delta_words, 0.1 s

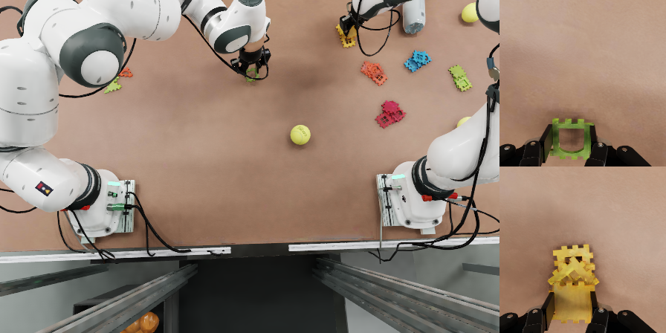R 379 1013 756, 1 100 -3, 90 0 44, 44. L 3 1019 586, 1 100 -3, 95 0 32, 44. Camera 1052, 0 97 22, 100 0 0

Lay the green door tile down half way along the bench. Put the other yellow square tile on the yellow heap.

R left 5 down 7 away 15 tipaway 2 ccw 1 tipleft 1 close 40 L right 6 down 19 away 7 tipaway 2 tipleft 1 close 40
